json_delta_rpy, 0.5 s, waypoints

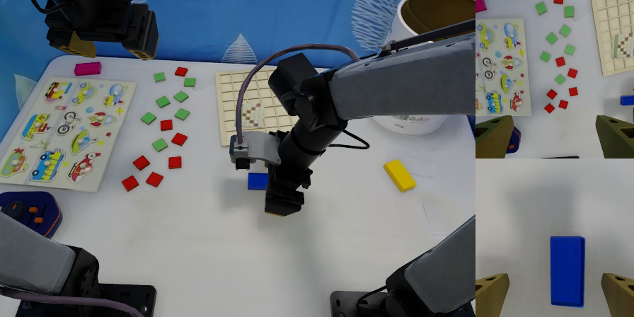R 212 -45 19, -5 37 -93, 100 -1 -6, 81. L 306 185 231, 27 -2 -96, -8 -100 0, 73. Camera -81 -12 539, 55 4 -83, 4 -100 -3

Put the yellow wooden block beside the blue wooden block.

{"right": {"position": {"x": 13.3, "y": -24.7, "z": 61.8}, "rotation": {"roll": -4.3, "pitch": -3.9, "yaw": 4.4}, "grip": 0.87}, "left": {"position": {"x": 29.6, "y": -59.8, "z": -52.9}, "rotation": {"roll": 1.3, "pitch": 7.9, "yaw": 1.0}}}
